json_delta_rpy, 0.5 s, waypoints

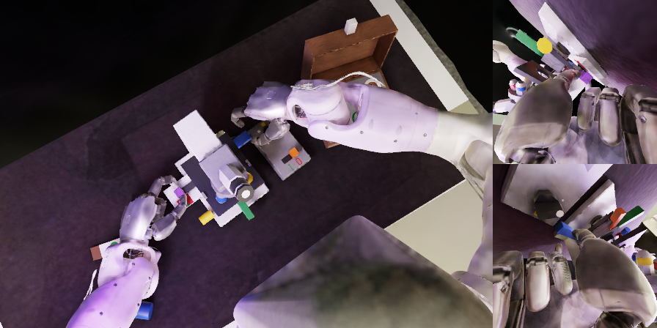R 460 -106 84, -3 33 -94, -100 -9 0, 36, tips -58 -72 198, -52 -114 197, -28 -76 100, -9 -79 93, 10 -87 83. L 431 104 53, 6 -83 -56, 100 7 0, 19, tips -47 82 195, -46 109 195, -23 75 103, -3 77 97, 16 85 87. Camera 247 38 952, 17 -11 -98, -54 -84 0

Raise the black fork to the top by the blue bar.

{"right": {"position": {"x": 2.3, "y": -0.2, "z": 1.4}, "rotation": {"roll": 0.1, "pitch": -0.5, "yaw": -0.4}, "grip": 0.41, "thumb": {"thumb_x": 0.1, "thumb_y": -0.2, "thumb_z": 0.0}, "index": {"index_x": 0.3, "index_y": 0.7, "index_z": -0.2}}, "left": {"position": {"x": -0.3, "y": 0.4, "z": -0.8}, "rotation": {"roll": 0.4, "pitch": 0.0, "yaw": 0.0}, "grip": 0.52, "thumb": {"thumb_x": -7.9, "thumb_y": -13.8, "thumb_z": 4.4}, "index": {"index_x": -5.8, "index_y": 14.6, "index_z": 4.4}}}
